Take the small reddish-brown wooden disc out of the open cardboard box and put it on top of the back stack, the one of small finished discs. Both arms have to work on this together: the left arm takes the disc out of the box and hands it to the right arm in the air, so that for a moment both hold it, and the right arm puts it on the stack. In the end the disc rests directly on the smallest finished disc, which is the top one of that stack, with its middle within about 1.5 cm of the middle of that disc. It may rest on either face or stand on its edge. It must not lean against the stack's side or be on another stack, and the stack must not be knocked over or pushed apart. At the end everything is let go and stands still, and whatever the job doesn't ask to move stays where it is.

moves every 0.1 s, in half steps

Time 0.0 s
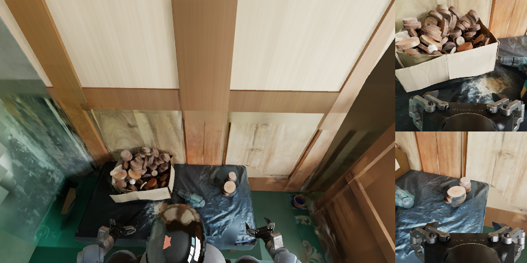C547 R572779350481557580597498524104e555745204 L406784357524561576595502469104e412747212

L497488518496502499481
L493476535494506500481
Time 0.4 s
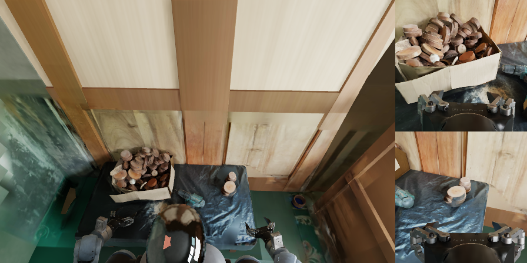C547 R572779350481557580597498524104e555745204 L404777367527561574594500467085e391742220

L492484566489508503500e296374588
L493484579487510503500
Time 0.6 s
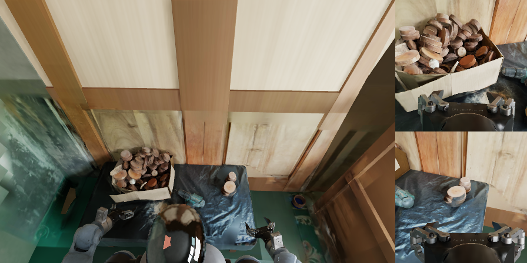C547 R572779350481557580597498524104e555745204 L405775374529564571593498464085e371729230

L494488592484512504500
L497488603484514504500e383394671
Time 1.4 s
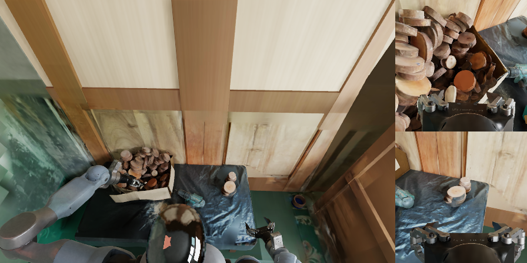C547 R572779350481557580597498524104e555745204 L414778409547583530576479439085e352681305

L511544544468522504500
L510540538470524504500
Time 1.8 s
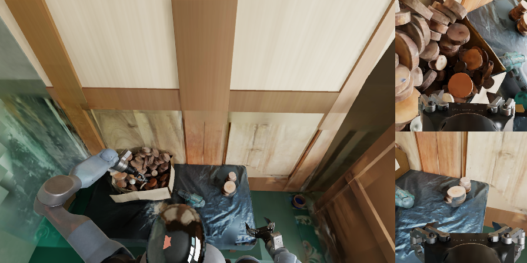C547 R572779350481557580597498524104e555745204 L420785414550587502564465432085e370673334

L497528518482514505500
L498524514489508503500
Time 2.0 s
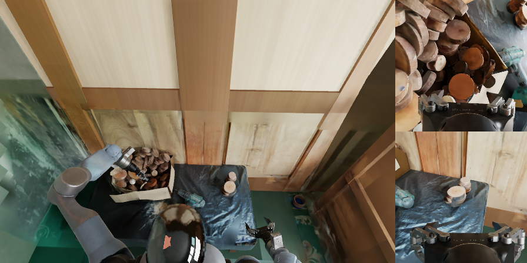C547 R572779350481557580597498524104e555745204 L421787415549587494561461431085e377673341

L496514507493504502500
L495506505e517496513
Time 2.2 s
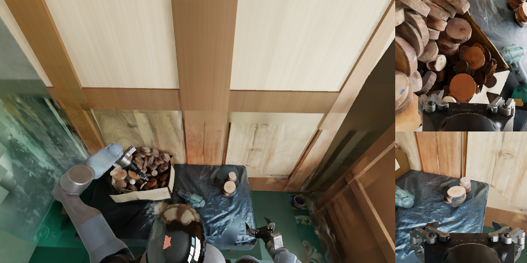C547 R572779350481557580597498524104e555745204 L421789416548587492560460431085e379674344

L493502502e509492505
L494500500
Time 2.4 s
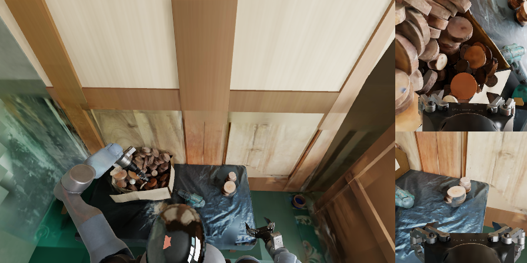C547 R572779350481557580597498524104e555745204 L420789416548587491560460431085e380674344

hold
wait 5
L510518501
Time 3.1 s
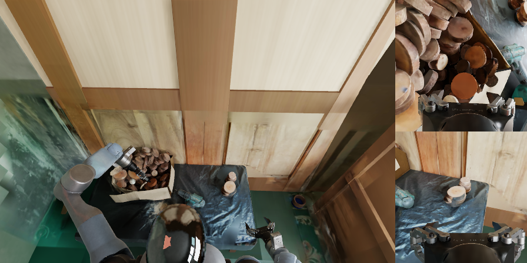C547 R572779350481557580597498524104e555745204 L420789416548588492561461431085e380674345

L518530501
L519536497
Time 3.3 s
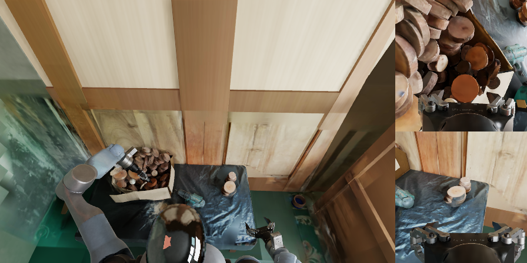C547 R572779350481557580597498524104e555745204 L422792417548588492561461431085e381675346

L511520497
L509516498e517496513
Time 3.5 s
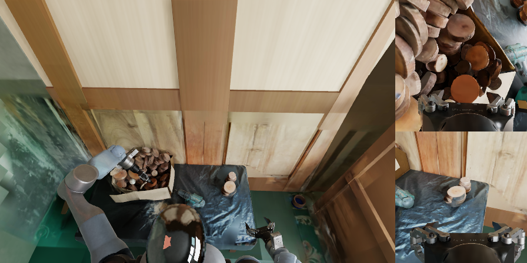C547 R572779350481557580597498524104e555745204 L423794416548587492560460431085e382676347

L511518499e521494514
L505520495
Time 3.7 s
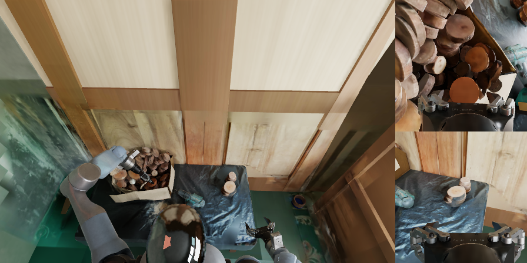C547 R572779350481557580597498524104e555745204 L424795417548587492560461431085e384675348

L503516497
L506514493
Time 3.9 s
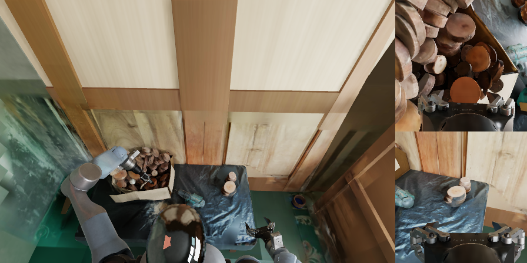C547 R572779350481557580597498524104e555745204 L425797416548588492561461431085e384676348

L507514496
L509512496e516496510
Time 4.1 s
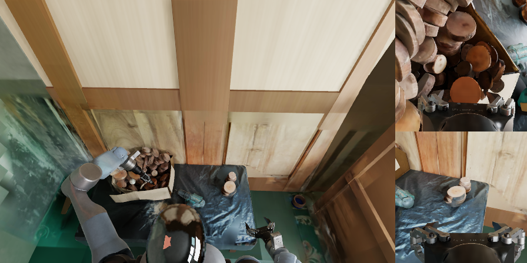C547 R572779350481557580597498524104e555745204 L425797416548587492561460431085e385676349

L509514496e518496511
L499512496
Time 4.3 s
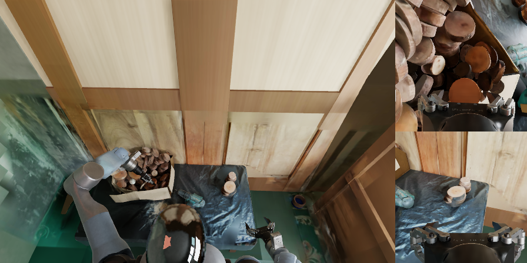C547 R572779350481557580597498524104e555745204 L426798416548587492560461431085e387676350

L499506498
L501506498
L501504496
L501504496
L501504498
hold
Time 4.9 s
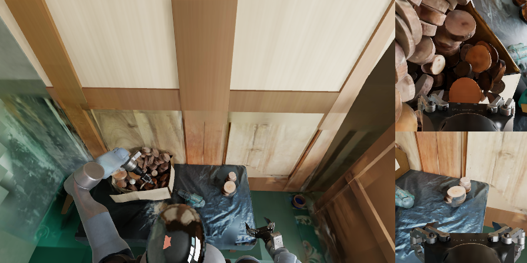C547 R572779350481557580597498524104e555745204 L426799416548588492560461431085e387676350

hold
hold
hold
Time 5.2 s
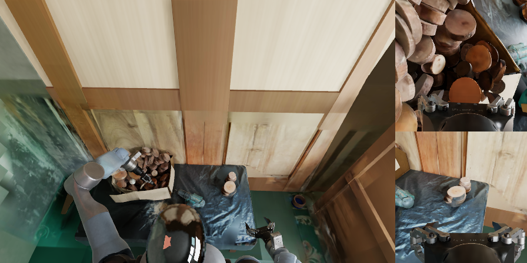C547 R572779350481557580597498524104e555745204 L426799416548588492560460431085e387676350

R488494507497500510483 L500500500500500500461
R477490517497502520483 L500500500500500500461
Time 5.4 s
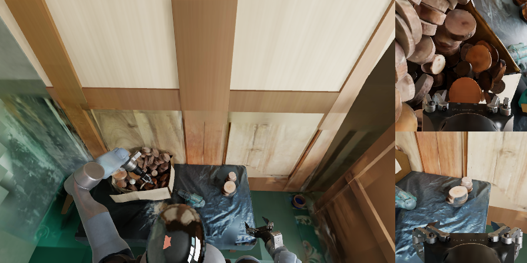C547 R571779351479557579597504523095e557746205 L426799416548588492560460431069e387676350

R468482527498502524487e540508519 L500500500500500500472
R459480530496502530500e573486514 L500500500500500500484
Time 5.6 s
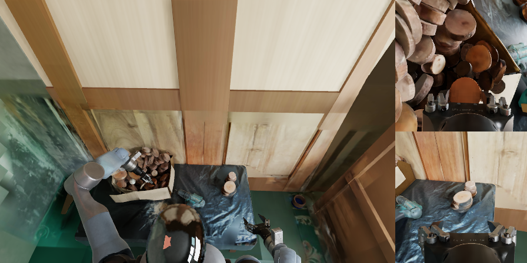C547 R567776354474555579597515522087e562746207 L426799416548588492560460431063e387676350

R450480532493500533500 L498488499500500500484
R444482532490500537500 L496474501500500500484e507476498
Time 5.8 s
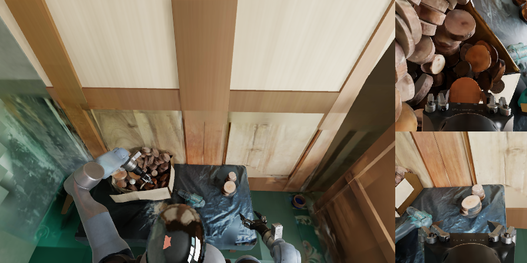C547 R561773358467552578594528521087e572743209 L426798416548587492560460431063e387675350

R437480535490502539500e611454532 L496442501503500495490e494458484
R432478538489502541500e586478544 L496420501509502490490
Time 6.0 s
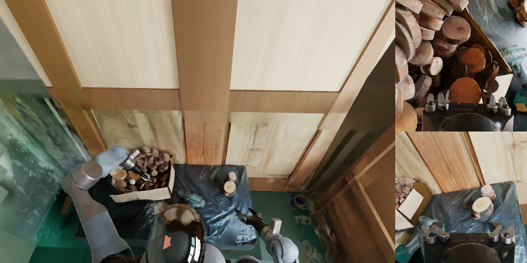C547 R554771362460550577588543518087e583739213 L426792416550586493559460430063e386671348

R429476539491500541500 L512396501515504481490
R432472544493502542500 L529384500521506477490
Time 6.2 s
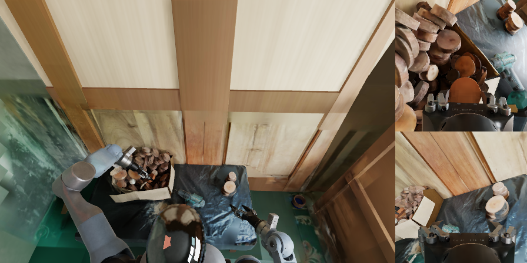C547 R547768366453545576580558516087e588741218 L427781416556583497555460427063e381666342

R432470546493504542500e532528556 L555386496525506467490
R432470546493502542500e534524559 L575394491529508460490
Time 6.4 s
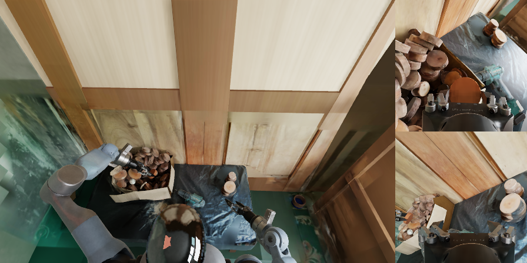C547 R540764371447539575570570513087e591744224 L433770416566575504549462421063e376663336

R430474543492502544500 L593414486529510460490
R431474548492502544500 L605424487531508461490
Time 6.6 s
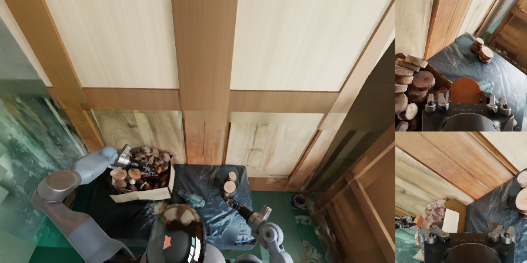C547 R532762376442532575558581510087e592748230 L442761416576564510541465416063e371664331

R431472550492502544500e524524564 L616440484531510461490e458540470
R435472551492504544500e532514567 L619452480529510460490e470552488
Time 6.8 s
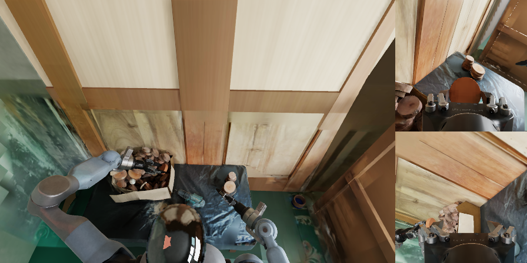C547 R525758381438524575543590507087e593752237 L454755415585551515534470411063e367668329

R433482548491502541500 L626468478527510460490
R431482550492502544500 L624478478527510460490
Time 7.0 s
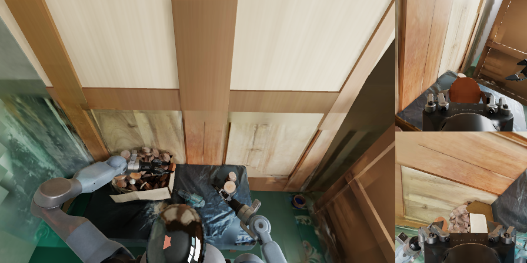C547 R518756386436516575528596504087e593756243 L467751414592536517527477406063e367674331

R435480555492502544500e473550563 L624490478527510462490
R437484556490502543500e469548562 L624496478527510462490
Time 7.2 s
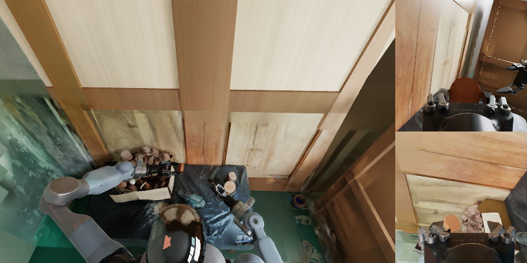C547 R511753391434508575512599501087e589761249 L480749412596521517520484403063e369680336

R447488552493502540500 L612502478526508464490e533584553
R453494545493502540500 L595508484523508467490e534596544
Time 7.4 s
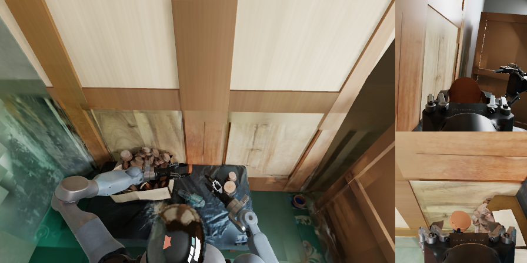C547 R506752396434499575497600499087e584766254 L491749410599506515516491402063e373688341

R470498535494504529500 L566506493517506474490
R479500525494502521500 L546504498513502481490
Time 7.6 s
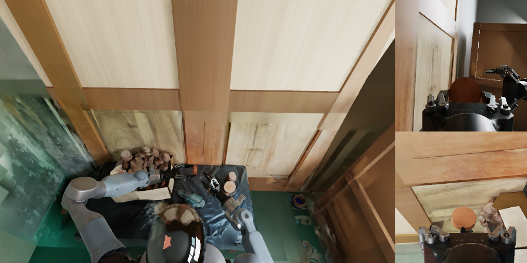C547 R503752400435495576488599496087e579770256 L497749409599497513513496401063e376695344

R490500514497500512500e492506512 L518504503506500491490e505538503
R497502505 L504502501e495522495
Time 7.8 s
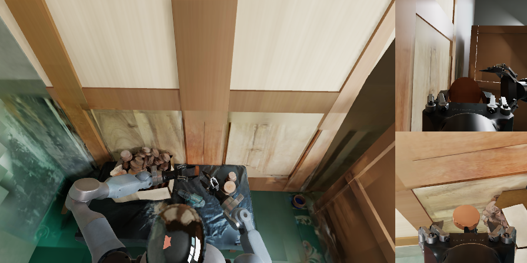C547 R502752401436493576485599496087e578770257 L499750408599494513513497401063e377698345

L497494505
hold
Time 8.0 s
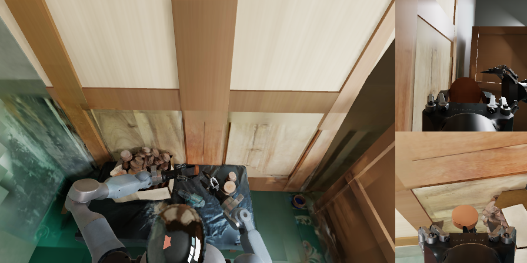C547 R502752401436493576485599495087e579770258 L499750409599494513513497401063e377699345

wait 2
R494498513
R487498524501498504500
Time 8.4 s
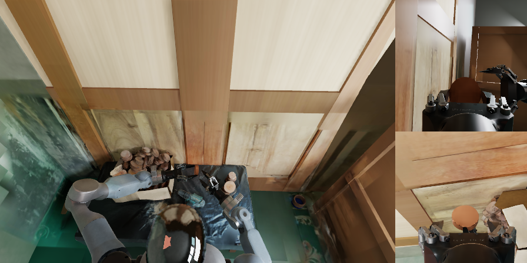C547 R501751402435493576484599496087e578771259 L499750409599494513513497401063e377699345

R481500530501496504500
R479504532499496504500
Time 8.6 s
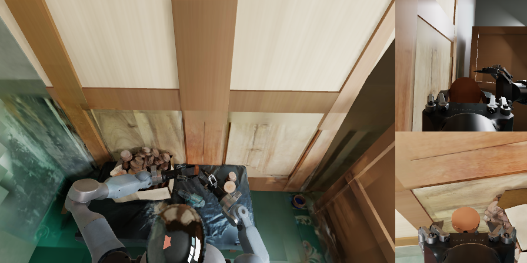C547 R499751405435491575482598496087e577772263 L499750409599494513513497401063e377699345

R480500528
R482500522
